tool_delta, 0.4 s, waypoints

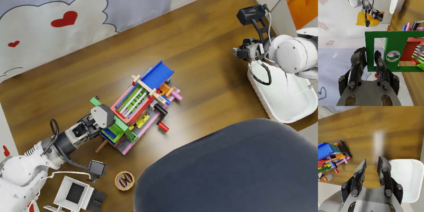R 244 850 361, -36 84 40, 91 22 36, 33. L -127 754 143, 82 0 57, 0 100 0, 21. Camera 1030, 0 98 21, 100 0 0

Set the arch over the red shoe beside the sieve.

R500500500500500500501 L500507502501500500479
